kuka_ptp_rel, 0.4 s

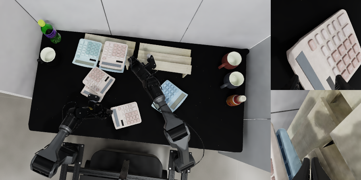R joints 28 122 -100 17 21 68, 514 10 131, 64 49 -59, -48 -35 -81, 0. L joints -20 79 -44 -44 47 19, 237 110 94, 13 -59 -79, -19 -80 57, 30. Camera 192 -39 1394, 13 1 -99, 7 -100 0

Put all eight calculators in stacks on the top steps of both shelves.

L: PTP_REL {A1 0.76, A2 -1.65, A3 6.85, A4 -8.26, A5 -1.62, A6 -1.32}
L: GRIP(30.6)
